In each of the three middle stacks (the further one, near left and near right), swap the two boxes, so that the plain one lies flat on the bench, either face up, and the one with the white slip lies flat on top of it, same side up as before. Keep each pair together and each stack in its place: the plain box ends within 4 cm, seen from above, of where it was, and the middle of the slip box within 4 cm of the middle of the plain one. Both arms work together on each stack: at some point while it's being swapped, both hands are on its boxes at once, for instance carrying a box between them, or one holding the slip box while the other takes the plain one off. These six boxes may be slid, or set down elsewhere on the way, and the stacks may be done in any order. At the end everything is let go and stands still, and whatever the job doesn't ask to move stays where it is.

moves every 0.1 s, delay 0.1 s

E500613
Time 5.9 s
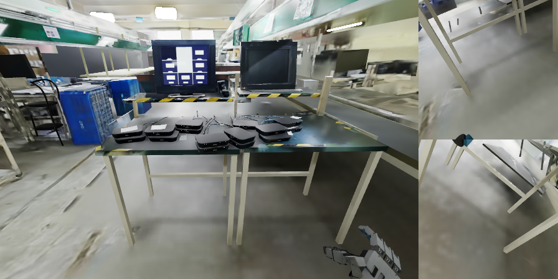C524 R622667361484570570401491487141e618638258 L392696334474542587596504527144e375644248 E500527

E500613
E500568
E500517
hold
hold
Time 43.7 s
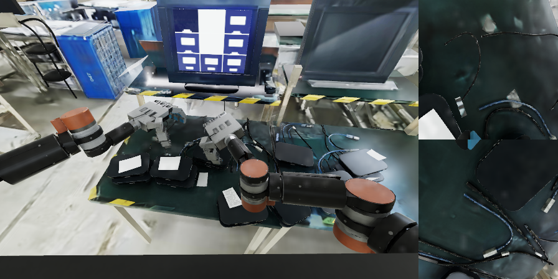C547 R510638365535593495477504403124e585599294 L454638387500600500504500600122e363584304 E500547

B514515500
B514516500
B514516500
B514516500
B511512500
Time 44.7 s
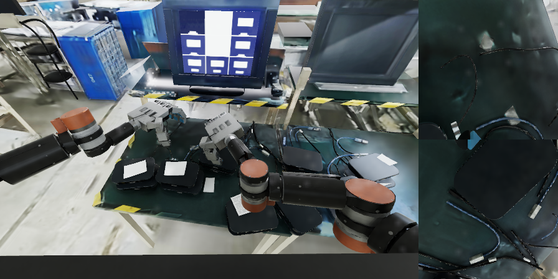C547 R510638365535593495477504403124e585599294 L454638387500600500504500600122e363584304 E500547

hold
R504503498500501500513
R507506495499503501513
R506517496499502501506
R504527498
R503528499
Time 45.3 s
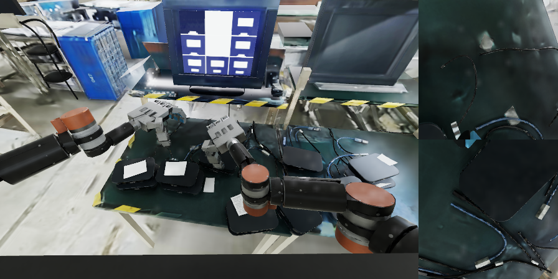C547 R511643363534594494475503403136e586601293 L454638387500600500504500600122e363584304 E500547

R501524499
R501515500
R501508500
R500503500
hold
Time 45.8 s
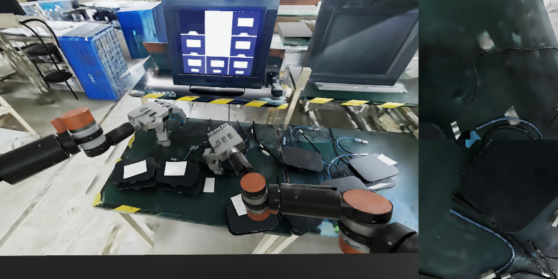C547 R512652363534594494475503403136e586605290 L454638387500600500504500600122e363584304 E500547

hold
hold
R500500502500500500460
R500500505500500500460
R500500505
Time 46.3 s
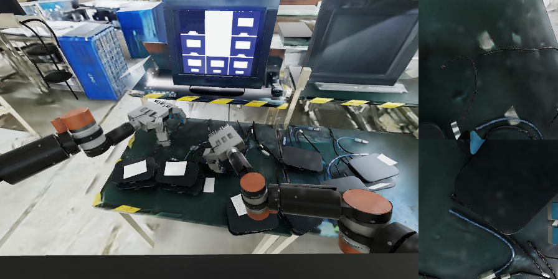C547 R512652364534594494475503403099e586605290 L454638387500600500504500600122e363584304 E500547

R500499504
R500496502
R500494501
R500480500
R500466500
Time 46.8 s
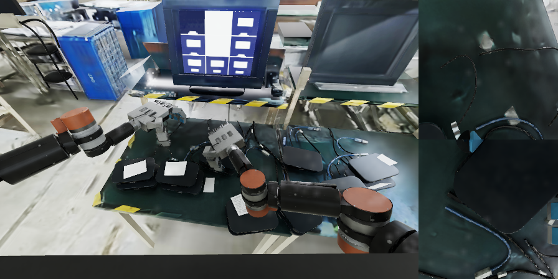C547 R512649365535594494475503403100e586603291 L454638387500600500504500600122e364585304 E500547

R510464505500504500500 L512500495e506510498
R521466509500508500500 L524500489e512514499
R536481514501513500500 L542500481
R549494518501516500500 L554499476500502499500
R554499519500517500500 L559501473
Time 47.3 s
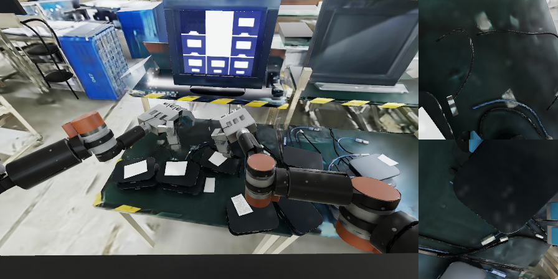C547 R525635370534593489460504408099e589599295 L467638381500600500505500600122e371590303 E500547

R556499521500518500500 L561502472
R553499520500517500500 L560506472
R551499518500517500500e507503500 L556510474
R536500513500512500500e503503499 L541509480
R520501507500507500500 L525507488
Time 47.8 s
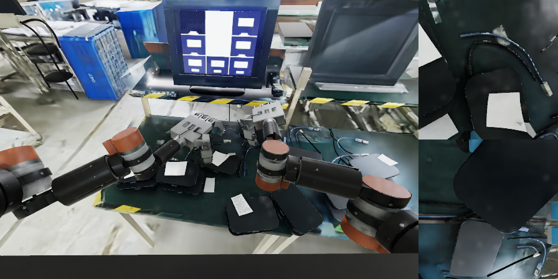C547 R553635379529593479433504425099e596600297 L497641367500600500506500600123e394599300 E500547

R511500504500503500500 L511504495
R503499501 L503501498
hold
hold
hold
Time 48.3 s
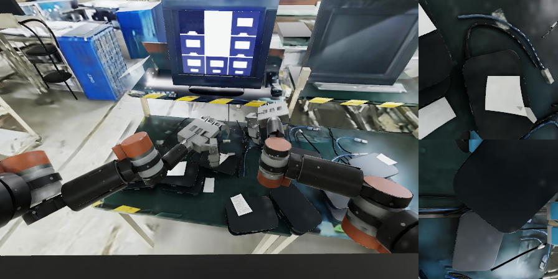C547 R557635381528594478430503428099e597600297 L501642365501600500506500600123e399602297 E500547

L499509501500501501500
L499519501
L499529501500501500500
L500536500
L500533499
L500528498
